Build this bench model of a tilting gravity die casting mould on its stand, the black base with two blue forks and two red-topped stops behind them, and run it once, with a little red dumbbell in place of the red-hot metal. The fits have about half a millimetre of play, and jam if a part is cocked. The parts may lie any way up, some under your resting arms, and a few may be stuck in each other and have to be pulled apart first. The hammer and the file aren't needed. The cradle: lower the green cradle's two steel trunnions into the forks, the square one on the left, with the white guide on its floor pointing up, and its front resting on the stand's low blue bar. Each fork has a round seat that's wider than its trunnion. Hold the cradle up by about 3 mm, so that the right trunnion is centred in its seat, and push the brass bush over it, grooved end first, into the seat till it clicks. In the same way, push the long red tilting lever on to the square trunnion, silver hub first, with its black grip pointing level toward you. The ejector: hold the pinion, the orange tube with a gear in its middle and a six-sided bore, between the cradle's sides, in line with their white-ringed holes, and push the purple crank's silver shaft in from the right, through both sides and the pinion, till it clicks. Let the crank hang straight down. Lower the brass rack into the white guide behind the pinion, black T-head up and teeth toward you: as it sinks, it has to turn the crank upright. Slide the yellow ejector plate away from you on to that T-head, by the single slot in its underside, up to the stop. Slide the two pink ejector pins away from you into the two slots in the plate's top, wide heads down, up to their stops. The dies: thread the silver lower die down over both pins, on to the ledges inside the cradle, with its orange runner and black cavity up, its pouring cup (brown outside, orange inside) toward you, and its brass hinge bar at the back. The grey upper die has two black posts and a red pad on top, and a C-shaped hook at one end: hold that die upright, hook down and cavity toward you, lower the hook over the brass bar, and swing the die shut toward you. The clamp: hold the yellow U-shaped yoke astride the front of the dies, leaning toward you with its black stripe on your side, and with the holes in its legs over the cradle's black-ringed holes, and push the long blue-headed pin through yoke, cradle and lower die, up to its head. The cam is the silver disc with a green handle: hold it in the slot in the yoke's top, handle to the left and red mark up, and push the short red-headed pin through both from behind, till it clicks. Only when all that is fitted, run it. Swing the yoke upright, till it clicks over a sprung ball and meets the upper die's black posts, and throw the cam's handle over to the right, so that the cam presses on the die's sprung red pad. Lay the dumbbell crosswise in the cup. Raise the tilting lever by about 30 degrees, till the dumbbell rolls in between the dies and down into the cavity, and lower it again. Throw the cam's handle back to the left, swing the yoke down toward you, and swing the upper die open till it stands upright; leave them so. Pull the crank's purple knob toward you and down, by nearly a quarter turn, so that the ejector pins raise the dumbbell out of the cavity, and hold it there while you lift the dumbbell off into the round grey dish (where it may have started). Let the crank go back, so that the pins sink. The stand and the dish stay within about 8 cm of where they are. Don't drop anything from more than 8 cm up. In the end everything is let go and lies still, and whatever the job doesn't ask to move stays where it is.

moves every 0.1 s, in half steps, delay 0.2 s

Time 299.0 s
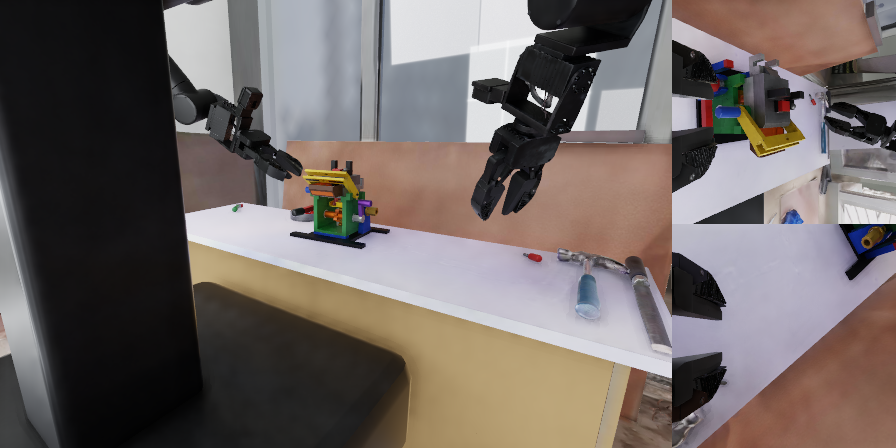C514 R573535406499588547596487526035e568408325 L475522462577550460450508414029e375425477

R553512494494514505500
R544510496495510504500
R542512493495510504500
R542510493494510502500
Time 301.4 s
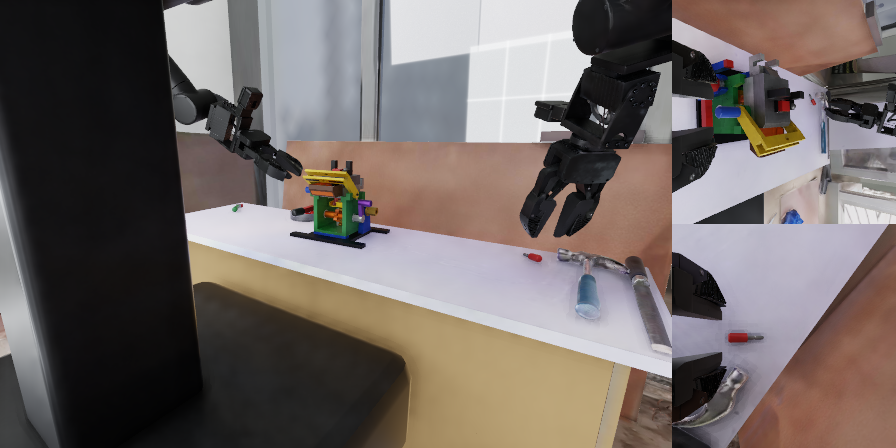C514 R593542401497593537600501506035e567416331 L475522462577550460450508414029e375425477

R501504502500500500494
R503510503500500500494
R500514503498500501495
R501514502
R500514500
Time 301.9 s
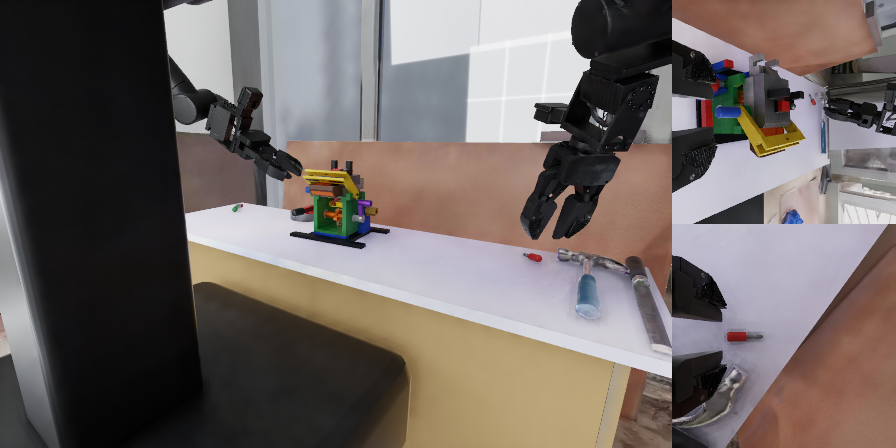C514 R594543401497593537600501506030e567417332 L475522462577550460450508414029e375425477

R500514500
R498514501
R500514500
R500514500
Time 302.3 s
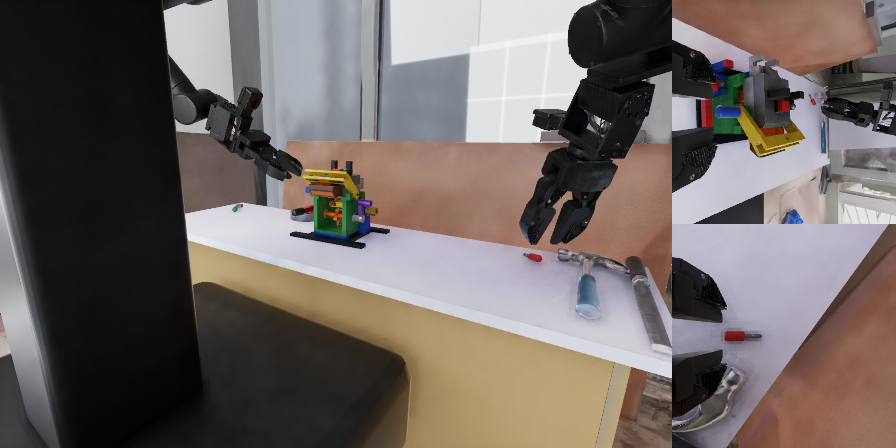C514 R594546402497593536600501506029e566419334 L475522462577550460450508414029e375425477

R500514503
R498510501
R498510501
R498512501
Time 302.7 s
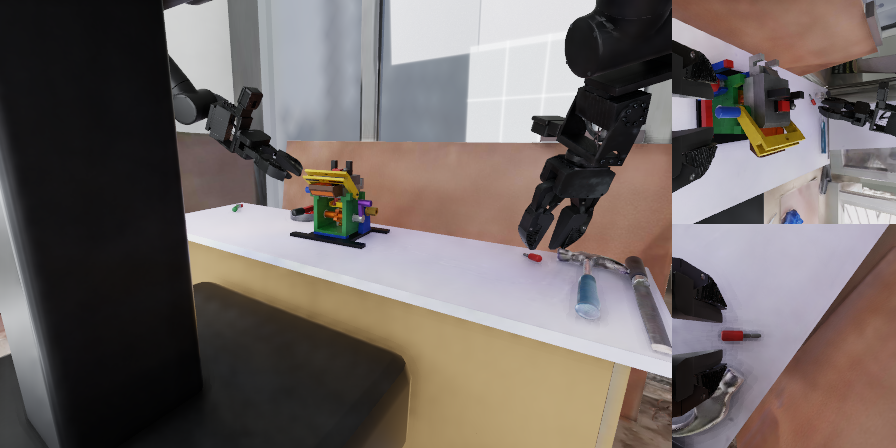C514 R594549403497593536600501506029e566422335 L475522462577550460450508414029e375425477

R498514504
R500514503
R500514503
R500514503
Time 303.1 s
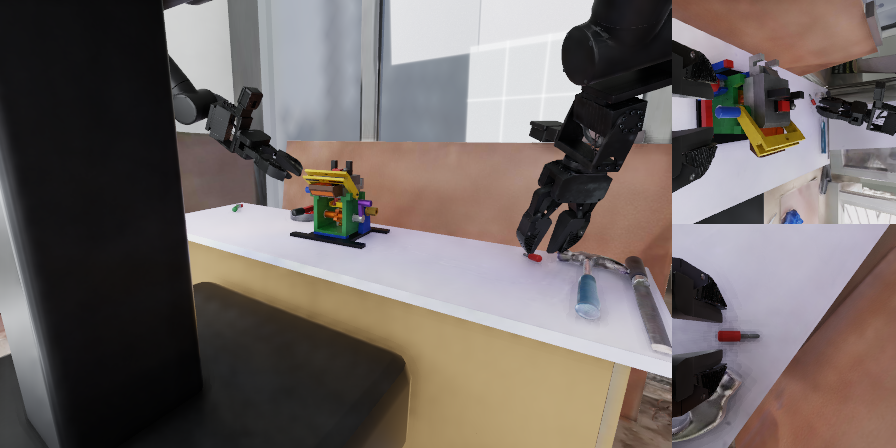C514 R594551403497593536600501506029e565424336 L475522462577550460450508414029e375425477

R500512503
R500512503
R498514504
R497514503
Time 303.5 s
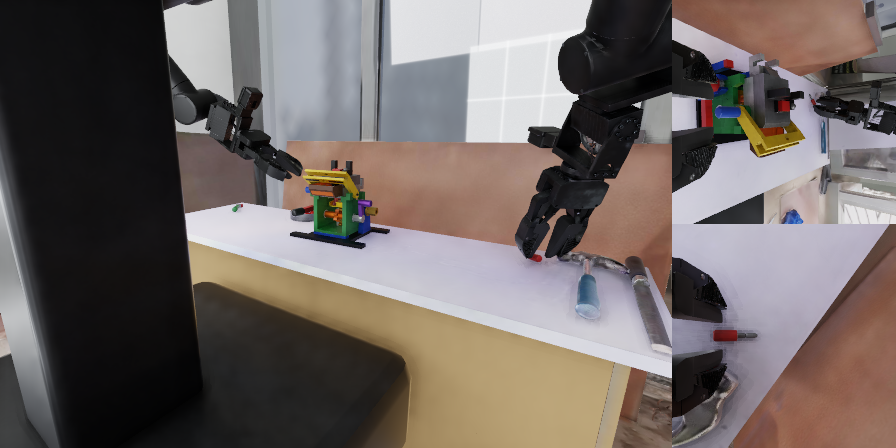C514 R594553404497593536600501506029e564426338 L475522462577550460450508414029e375425477

R498510501
R502504499
hold
hold
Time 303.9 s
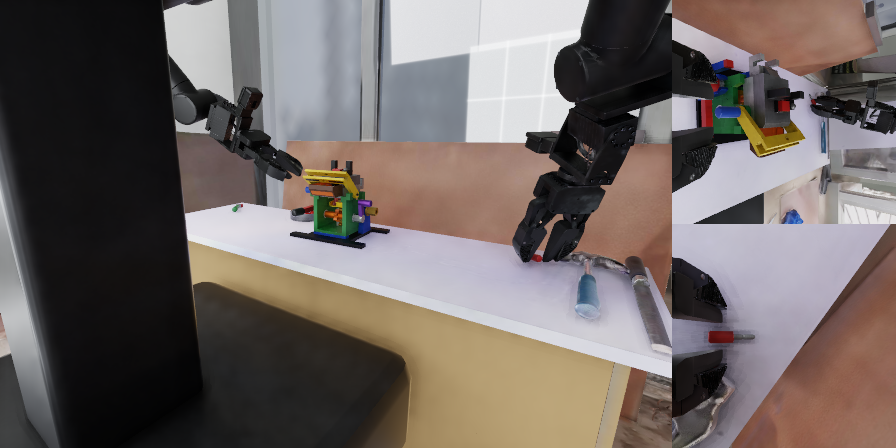C514 R593555405497593536600501506029e563428340 L475522462577550460450508414029e375425477

hold
R502500499502500499471
R500500497500500500471
R499502496499502498480
R498502494497502500488
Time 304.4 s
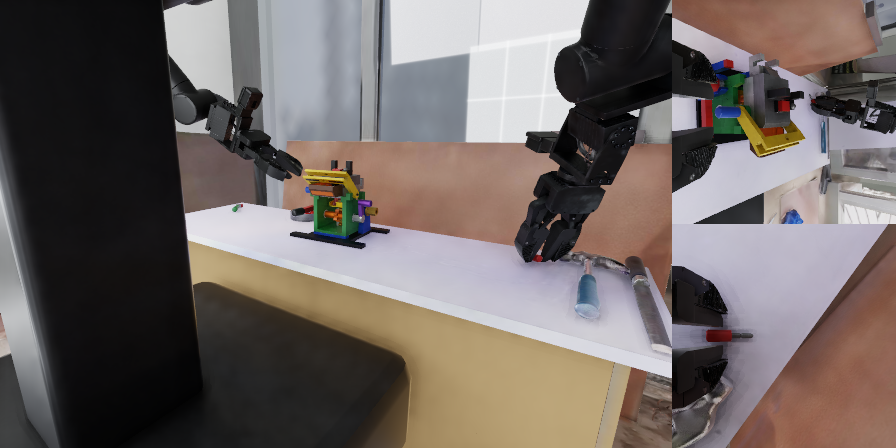C514 R594555406497593537600501506016e563428340 L475522462577550460450508414029e375425477

R498502494498500501488
R498502494498500501488
R499458493
R498412494
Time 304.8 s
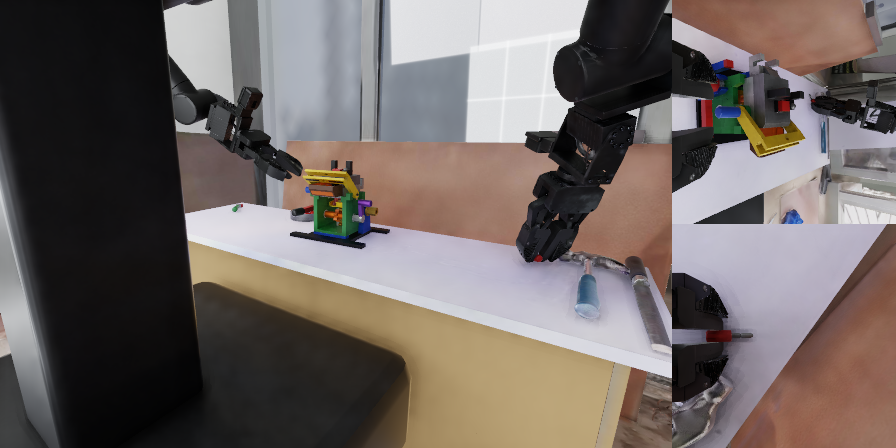C514 R594555406498593537600500505012e564427339 L475522462577550460450508414029e375425477

R501434502
R492482506
R489504496
R493504495
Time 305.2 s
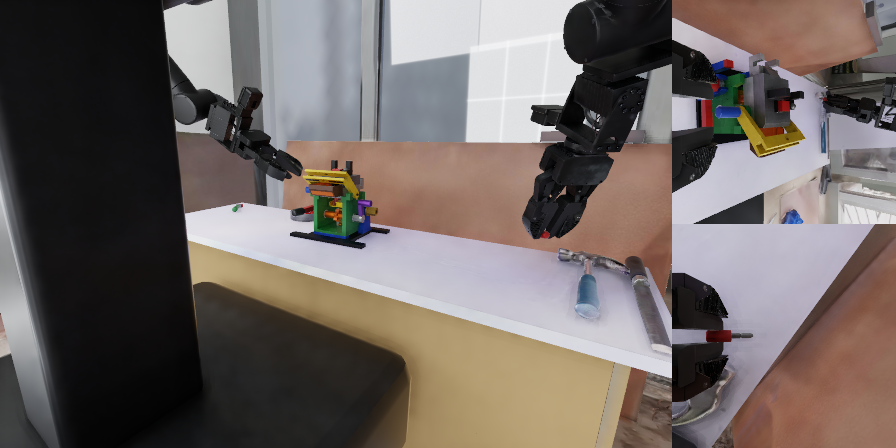C514 R595544406498593537600500505012e567419334 L475522462577550460450508414029e375425477

R496504495
R496502495
R496502495
R496502495
R496502495
R496502495
R497502497
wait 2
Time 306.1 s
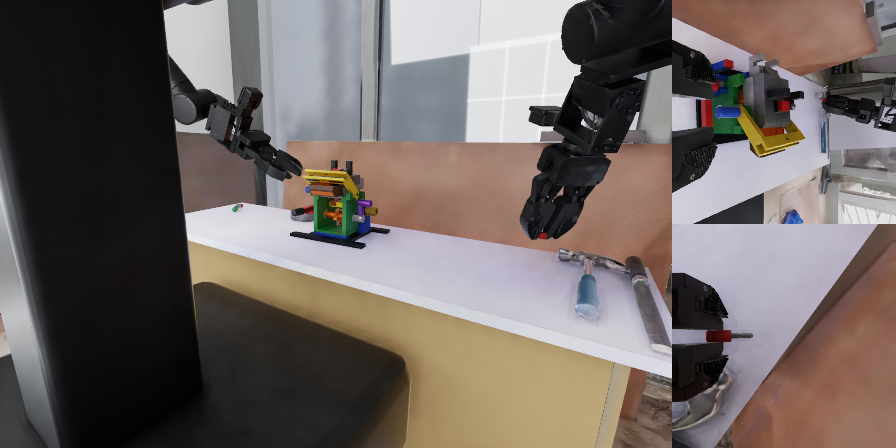C514 R594544405498593536600500505012e567419334 L475522462577550460450508414029e375425477

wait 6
L482508516513506510500
L463514531526512518500
L460514542530514519500
L460514539528514521500
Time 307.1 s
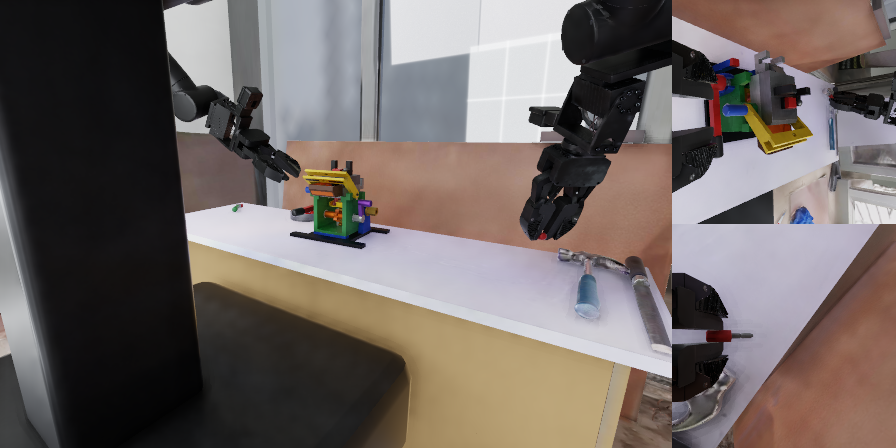C514 R594544405498593536600501505012e567419334 L472523464573556461447511416029e374423478

L460514537528514521500
L459514538530514519500
L459514538530516519500
L459514538528516521500
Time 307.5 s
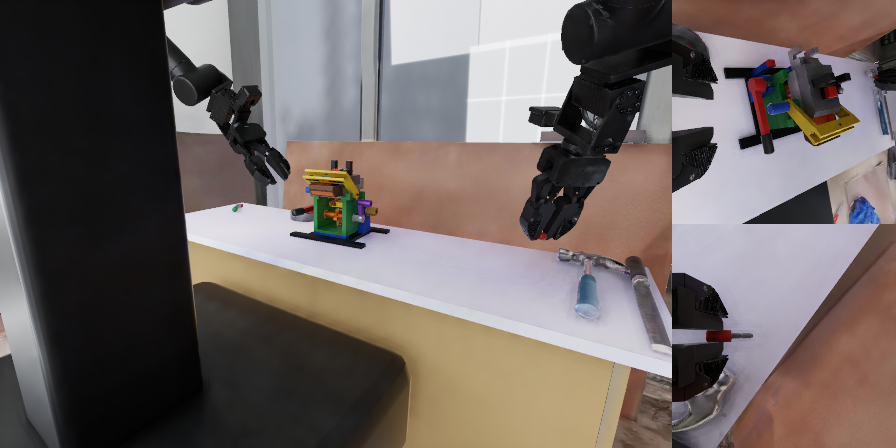C514 R594544405498593536600501505012e567419334 L463527472559574468436519425029e370416480

L461514538528514521500
L460514537528514521500
L459514535527516519500
L459514538527516519500
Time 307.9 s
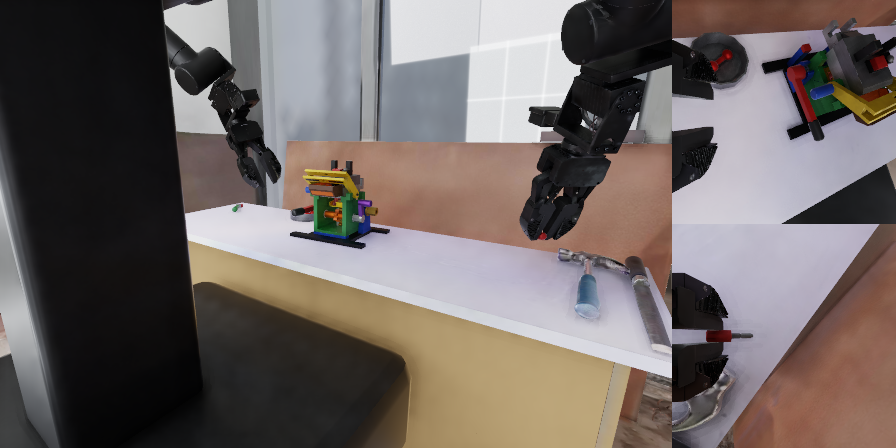C514 R594544405498593536600501505012e567419334 L454530480544588480425523438029e369412481

L459514538528514521500
L460514537530514519500e495506494
L459516535528516521500e496510493
L458516533528514521500
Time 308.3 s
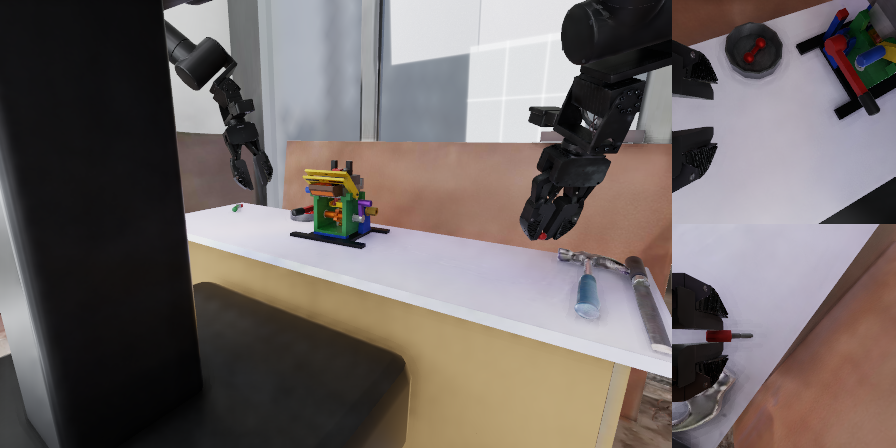C514 R594544405498593536600501505012e567419334 L446533489528596495415523452029e368411481

L463514534527514519500
L461518528525516520500
L459518529528516521500
L461518531528516521500
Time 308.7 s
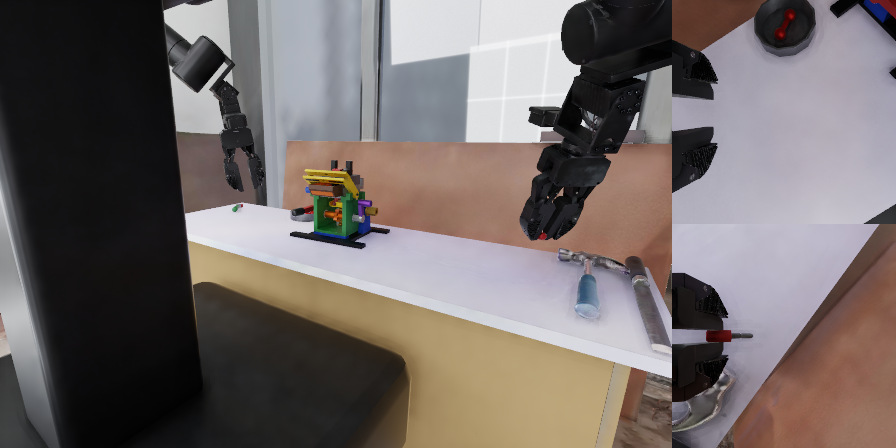C514 R594544405498593536600501505012e567419334 L436536498514598514408518466029e368413480

L461518525524514519500
L467516523520510514500
L473514518516508513500
L485508507509506508500
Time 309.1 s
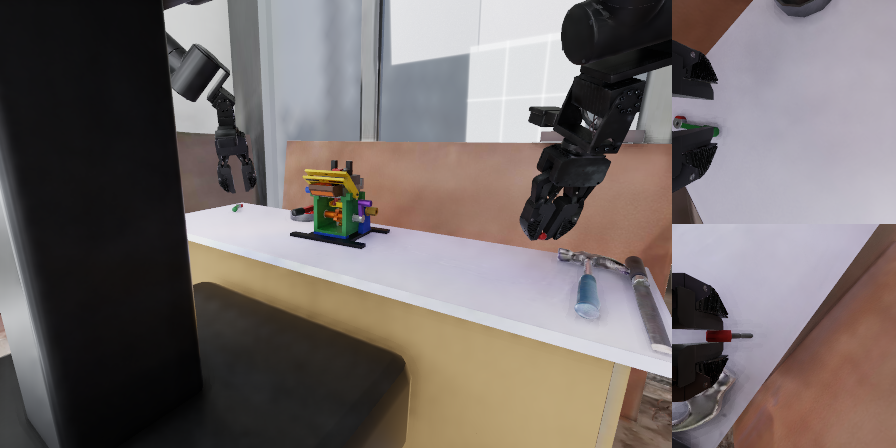C514 R594544405498593536600501505012e567419334 L429539505503595532403510478029e370416480

L488506505508506506500
L487506509508504506500
L485508507508504506500
L490508506507504505500
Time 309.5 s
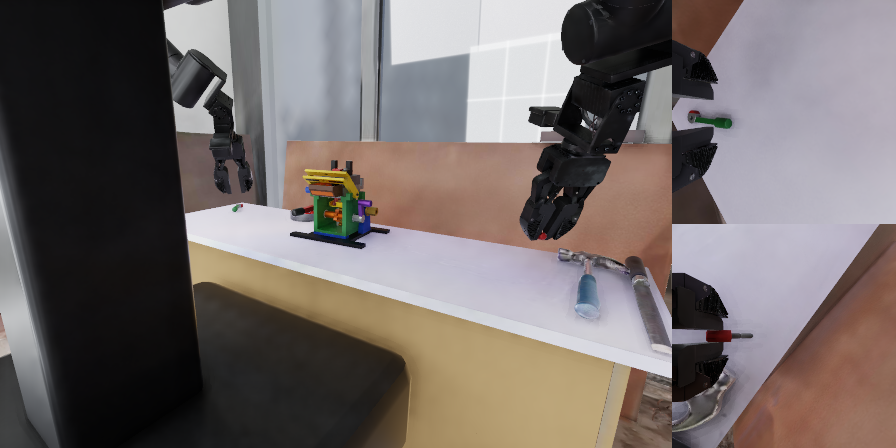C514 R594544405498593536600501505012e567419334 L425540508499592540402506483029e371418480

L490508503505504506500
L491506505505504506500
L494504505505504503500
L491504505505502503500
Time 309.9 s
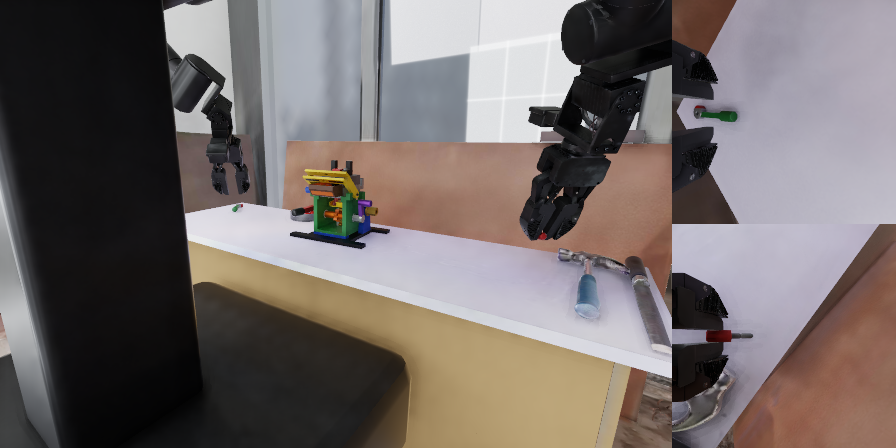C514 R594544405498593536600501505012e567419334 L423541510496590544401503486029e372419480

L493506501
L499504498
hold
hold
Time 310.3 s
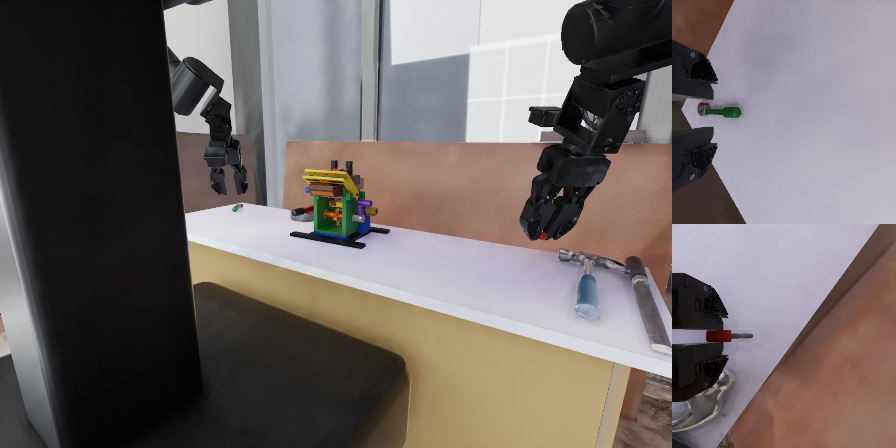C514 R594544405498593536600501505012e567419334 L421541511495588547401501487029e373420479

hold
L500506500
L500510503
L498512504
L498510504
L501510504
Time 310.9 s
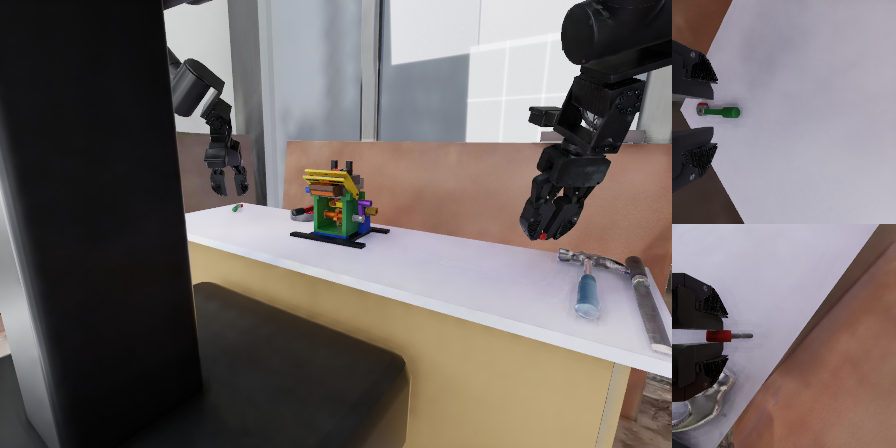C514 R594544405498593536600501505012e567419334 L421542511495588547401501487029e373421479

L501510504
L501510504
L500512506
L502512506
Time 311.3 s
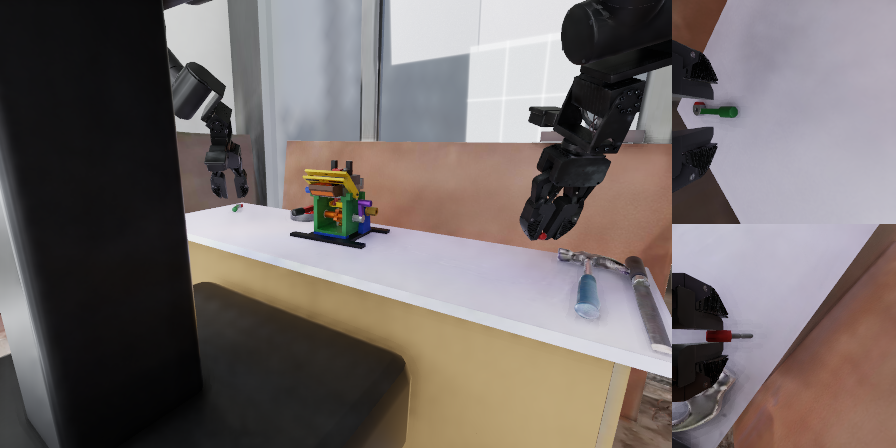C514 R594544405498593536600501505012e567419334 L421544512495588547401501487029e374422479

L502510506
L501510504
L501510504
L501510504
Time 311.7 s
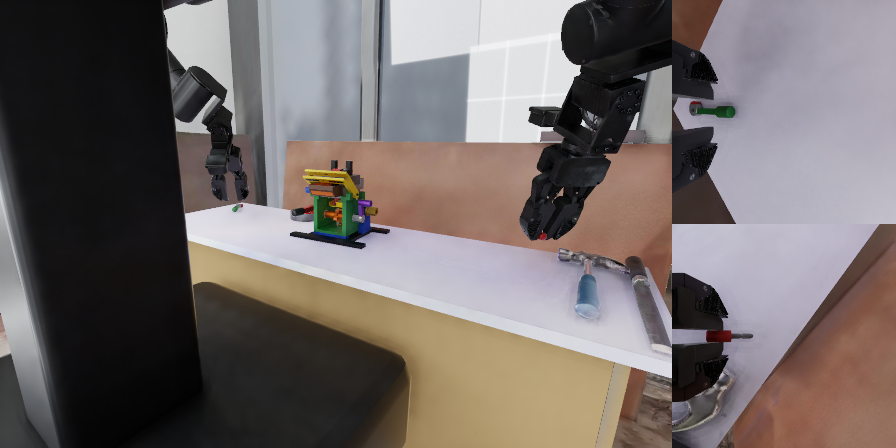C514 R594544405498593536600501505012e567419334 L421546514495588547401501487029e375423479

L501510504
L501510504
L501510504
L501510504
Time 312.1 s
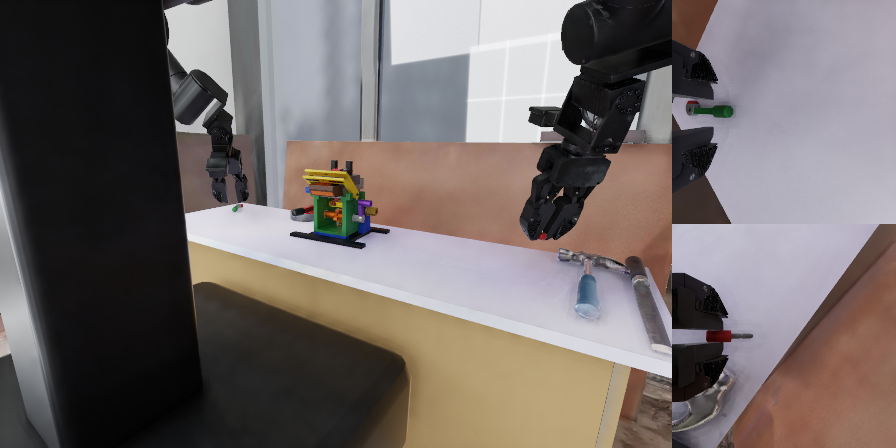C514 R594544405498593536600501505012e567419334 L420548515495588547401501487029e376424479

L501510504
L501510504
L502510506
L501512504
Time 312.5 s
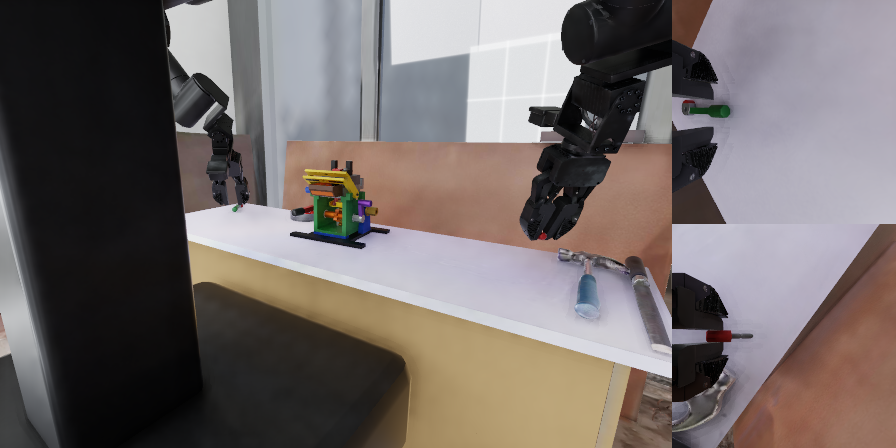C514 R594544405498593536600501505012e567419334 L420550516495588547401501487029e377425479

L501512504
L501510504
L501510504
L501510504
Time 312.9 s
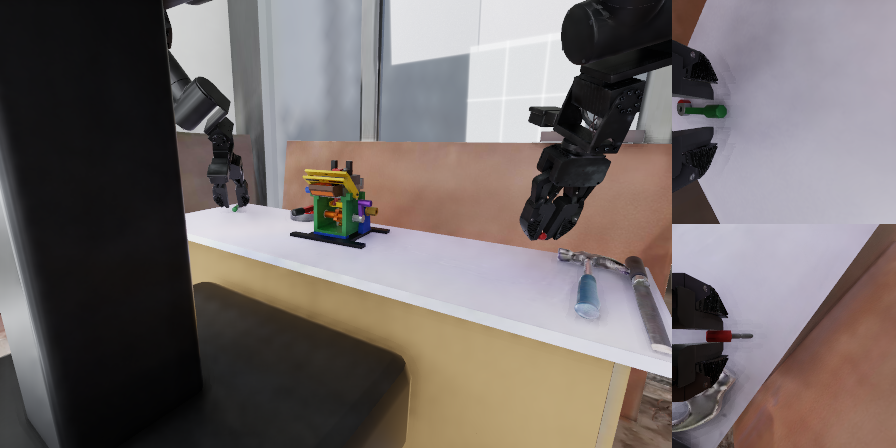C514 R594544405498593536600501505012e567419334 L420552517495588547401501487029e379426479

L501510504
L503506503
hold
hold
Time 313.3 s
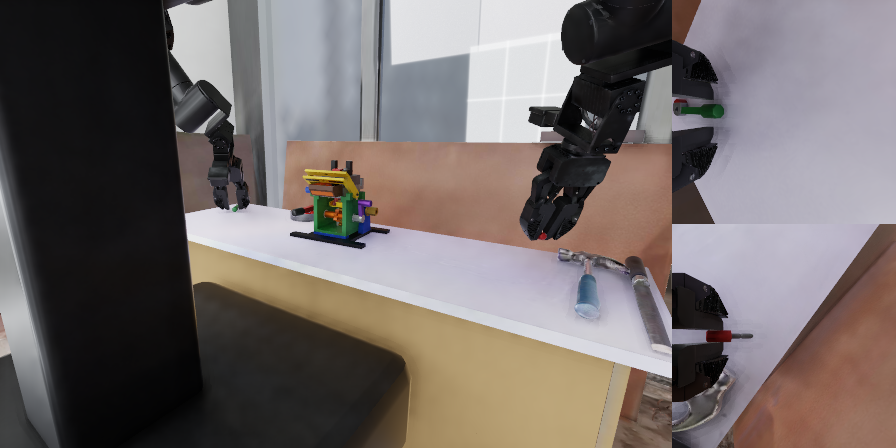C514 R594544405498593536600501505013e567419334 L420554518495588547401501487029e380427479

hold
hold
L502500499500502500471
L500500500500502500471
L500500500500500500480
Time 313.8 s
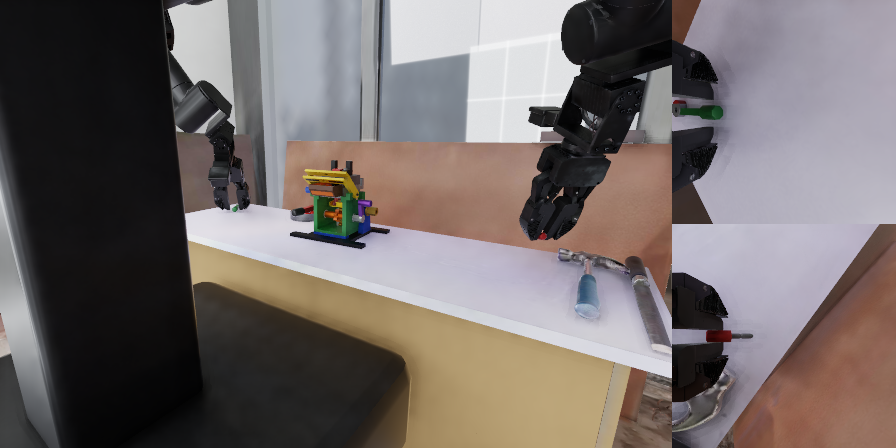C514 R594544405498593536600501505013e567419334 L420554518495588547401501487024e380427479

L499500498501500502486
L499500498501500502486
L499500498500500500486
L497456500
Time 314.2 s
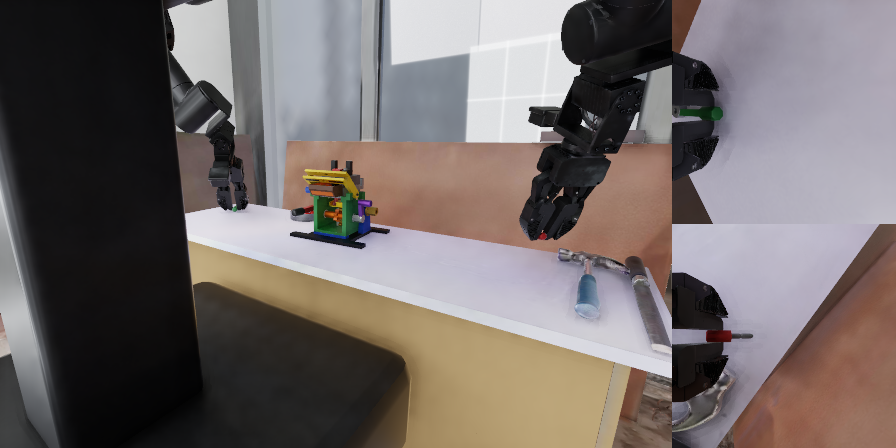C514 R594544405498593536600501505013e567419334 L421554518495588547401501488014e379426479

L497410500
L499432508
L502478506
hold
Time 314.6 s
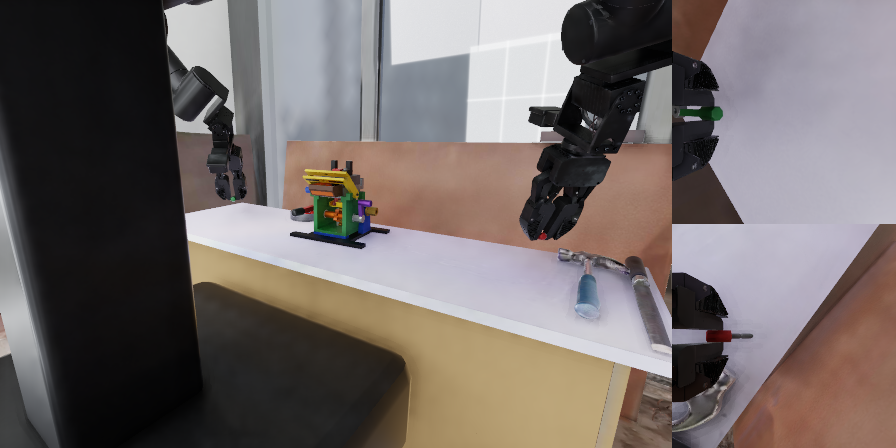C514 R594544405498593536600501505013e567419334 L420544518495588547401501488014e375421480

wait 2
R488492505503490495490 L499468498
R477484509505480490490 L499438498
R466482513506478492490 L500426506
R477490509505486496490 L501454504
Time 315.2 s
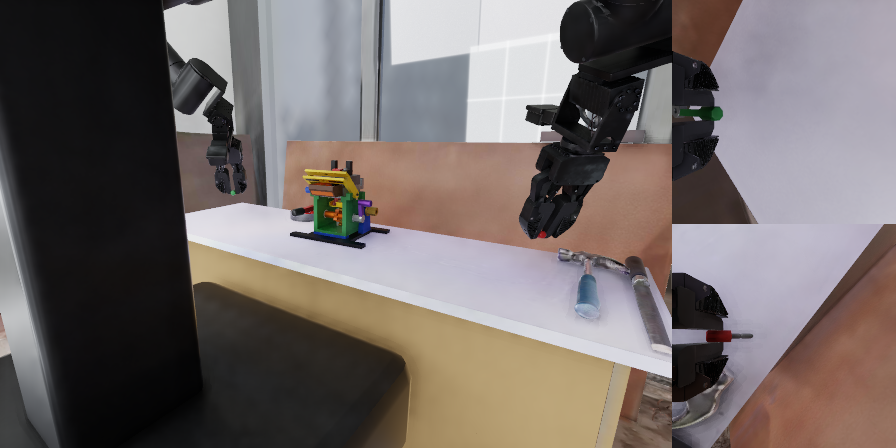C514 R593543406499593537599497510013e567418333 L420539517495588547401500488014e372418480

R478490508503486495490 L502452506
R475484511505480490490 L501436502
R468482514508478491490 L502424506
R477490507503486495490 L505452506
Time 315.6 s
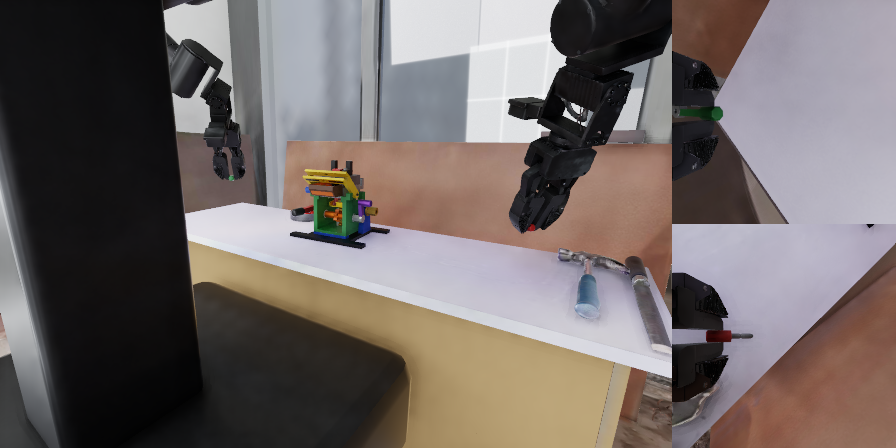C514 R588540408499592540597491522013e567416331 L420528517494588546401500488014e367411480

R477490507503486495490 L504452505
R475484511505480490490 L503436500500502500490
R468484512507478489490 L505422503500504497490
R477490507503486495490 L505450503
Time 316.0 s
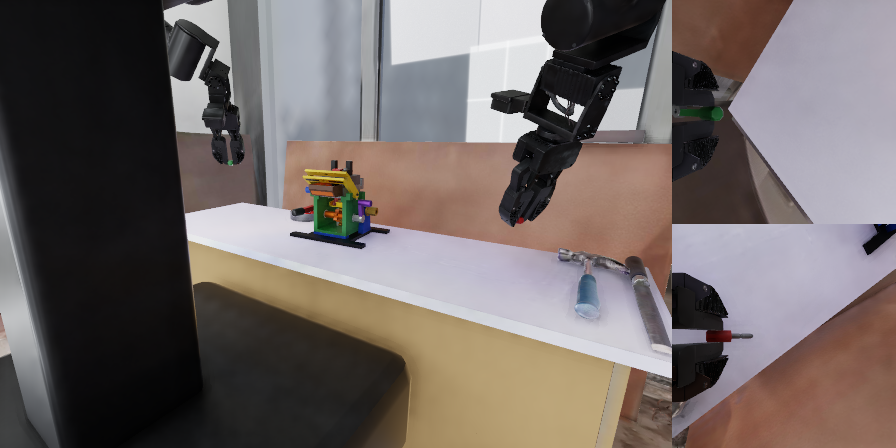C514 R584537410499590543593484534013e567413329 L420517516495588546401500488015e362404478

R472490508503484495490 L514460488496512495490
R469484513507476489490 L525452468489522493490
R466486513506478492490 L522454479492518494490
R464484513508476491490 L526462475492522494490
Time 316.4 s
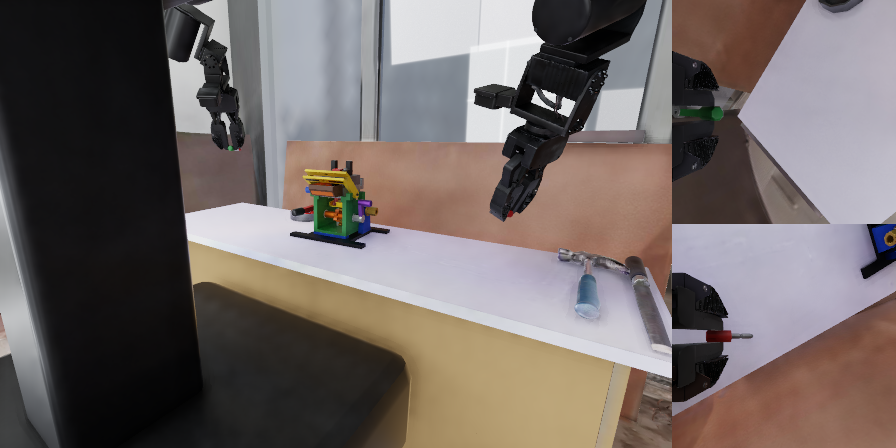C514 R579535412500589546586477546013e568411328 L422506514500590543400502496014e356398475

R459480517508470485490 L533464462488530492490
R449478517508466485490 L536474459485532489490
R449478517510466487490 L534486460488532489490
R452480517510466487490 L532494460487532490490
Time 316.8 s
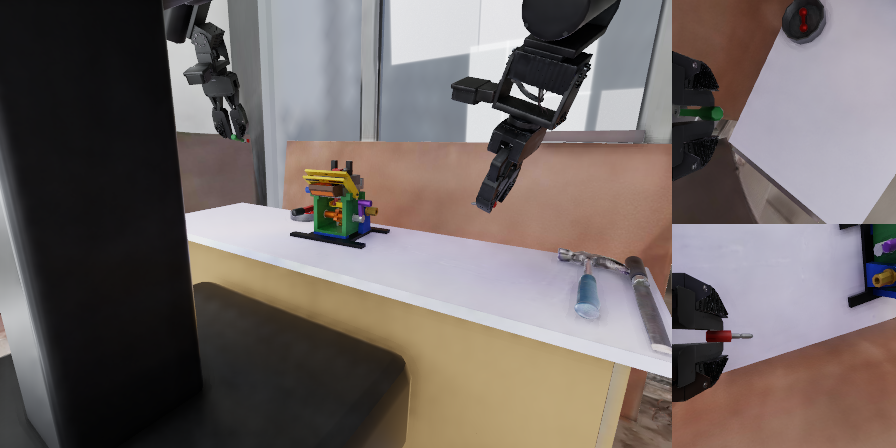C514 R572531415498586551572466560012e568409327 L429499506513593534401508515014e352392471

R450482519508466485490 L533496459487532490490
R450480519508468485490 L533496462487532490490
R452478517510468487490 L533498459487532490490
R456480519510466484490 L536496462487532490490
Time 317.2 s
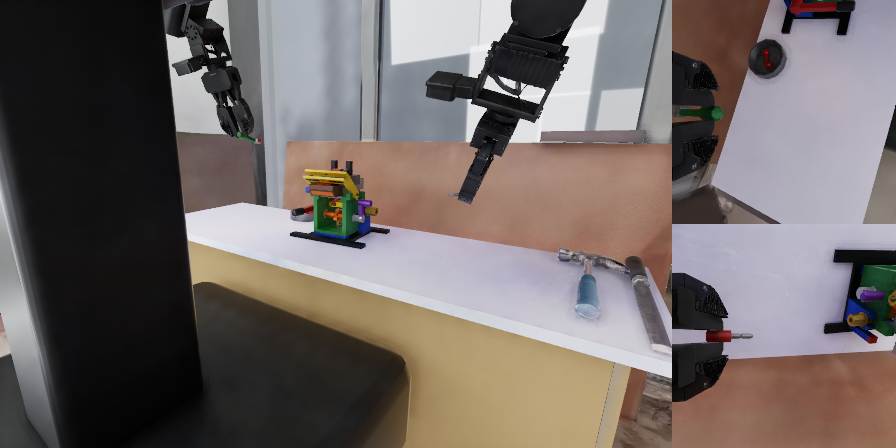C514 R562527419495583555550454573012e568408326 L436498495526595518409518537014e351390470

R454480520510466484490 L536496459487534490490
R452480520510466487490 L537498460487534490490
R450482519510466487490 L536498459487534490490
R453482519508468485490 L536498459487534490490
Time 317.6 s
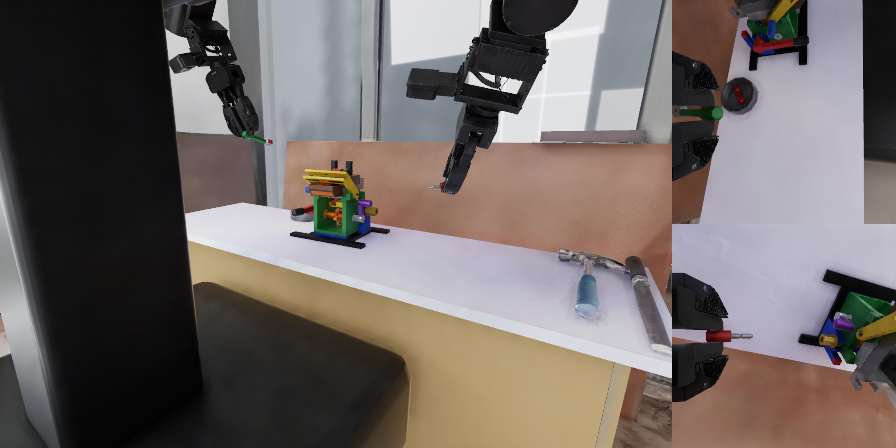C514 R554522423491580559524444579012e568408326 L443498485535594500422530556014e353392473

R450482521508466485490 L536498459487532490490
R448482523508466485490 L537498458487532490490
R452484520508468485490 L536498456487534490490
R450484521510466487490 L537498458487534490490
